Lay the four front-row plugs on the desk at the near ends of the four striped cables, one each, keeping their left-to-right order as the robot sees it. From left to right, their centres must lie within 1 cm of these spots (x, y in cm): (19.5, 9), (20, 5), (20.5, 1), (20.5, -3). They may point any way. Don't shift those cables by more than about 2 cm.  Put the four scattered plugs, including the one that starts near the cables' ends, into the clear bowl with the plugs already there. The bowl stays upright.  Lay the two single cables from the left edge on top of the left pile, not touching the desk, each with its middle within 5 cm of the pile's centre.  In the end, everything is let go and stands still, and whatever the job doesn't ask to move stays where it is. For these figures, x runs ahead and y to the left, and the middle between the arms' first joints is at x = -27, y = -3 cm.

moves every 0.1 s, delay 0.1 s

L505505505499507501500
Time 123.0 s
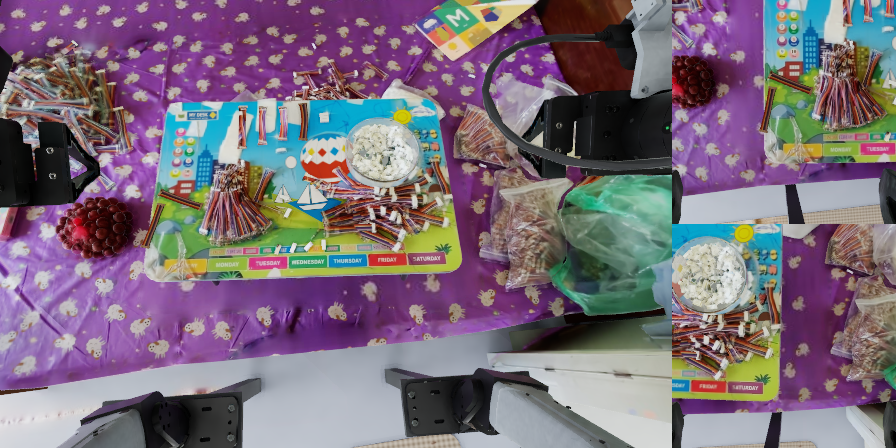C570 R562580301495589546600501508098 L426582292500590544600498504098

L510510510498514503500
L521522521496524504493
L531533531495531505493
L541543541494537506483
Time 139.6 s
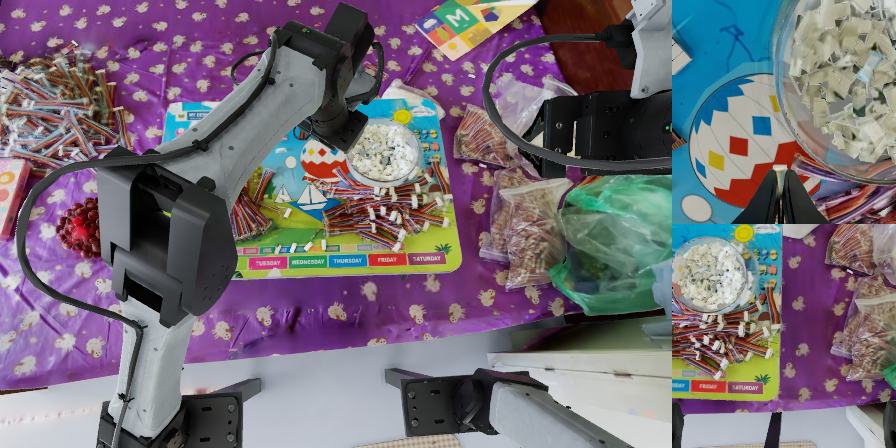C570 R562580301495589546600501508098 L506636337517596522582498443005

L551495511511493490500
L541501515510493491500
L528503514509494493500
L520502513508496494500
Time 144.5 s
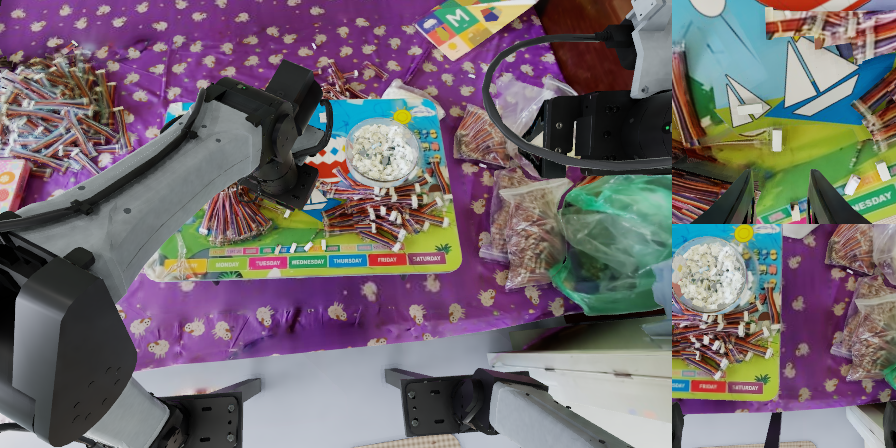C570 R562580301495589546600501508098 L481638309504599509591500460028

L496524498497501501500
L496522498
L496513497
L497505499
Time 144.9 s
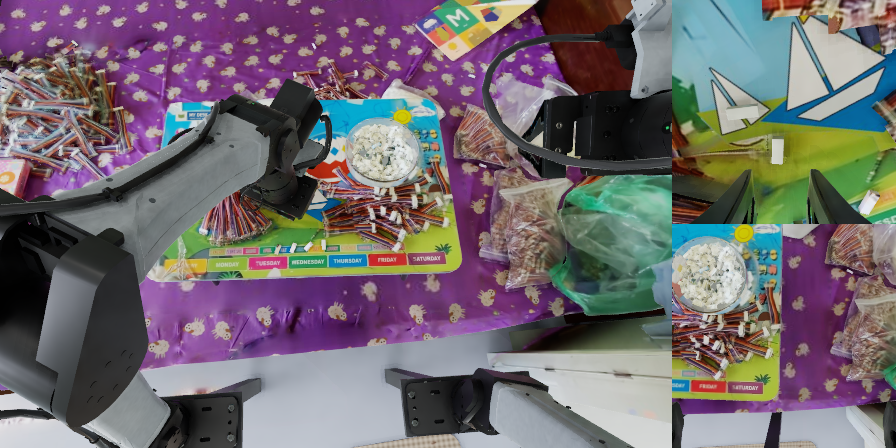C570 R562580301495589546600501508098 L481645308503600506591500460028

L497502499
L496502498
L496502497
L496502497
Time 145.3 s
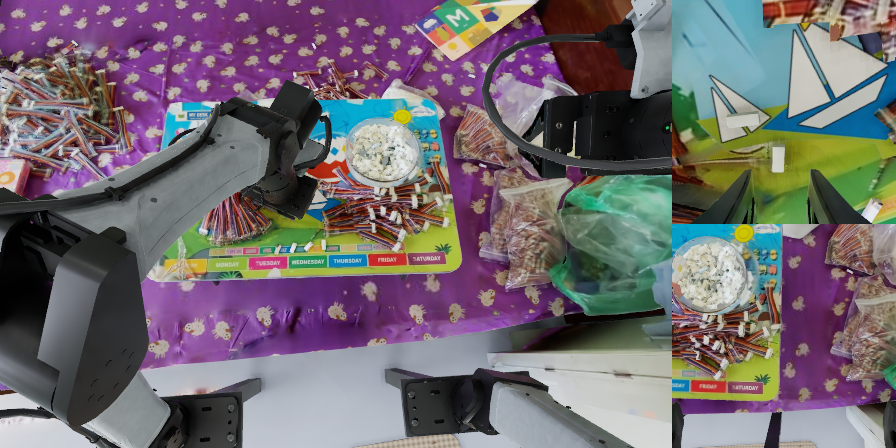C570 R562580301495589546600501508098 L481645309503600507591500460028

L497502496
L497502496
L497502496
L497501497
L497501497
L498501497
L498501497
L499501497
L499501497
L499501497
L498501497
L499501497
L499501497
L499500497
L499505497
L499510497
L499514497
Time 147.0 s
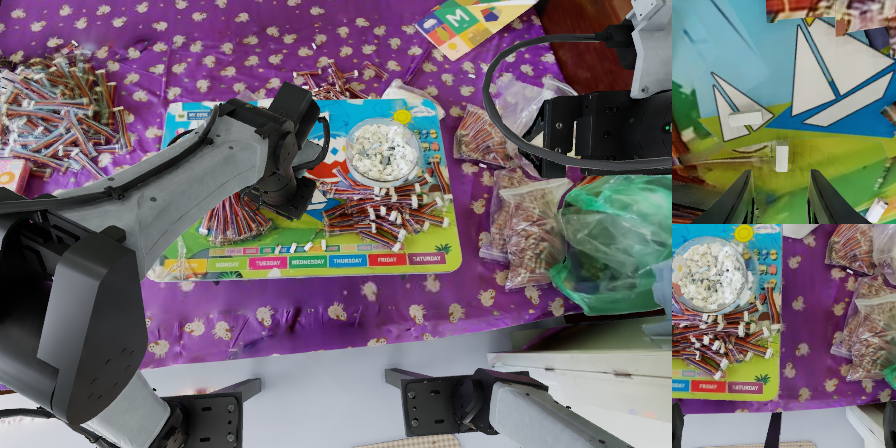C570 R562580301495589546600501508098 L480646308503600507591500459028

L499515498
L500514499
L500512500
L500511500
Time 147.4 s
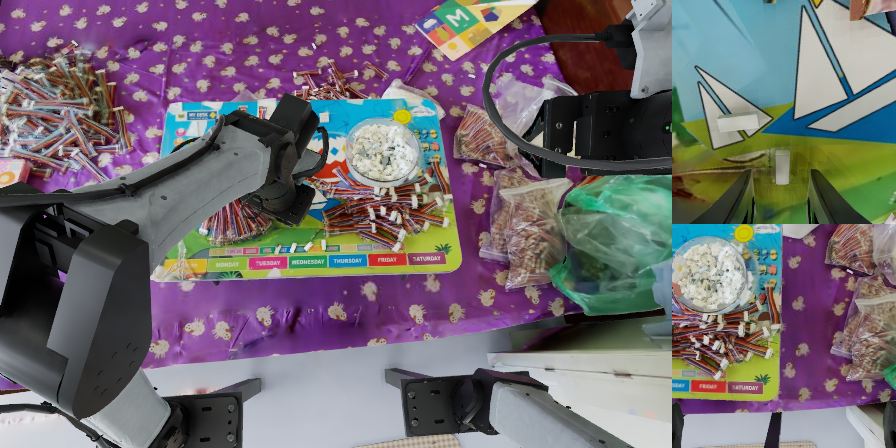C570 R562580301495589546600501508098 L480651307502600506591500459028

L500510499
L499510498500500500495
L499513498500500500495
L499513498500500500494
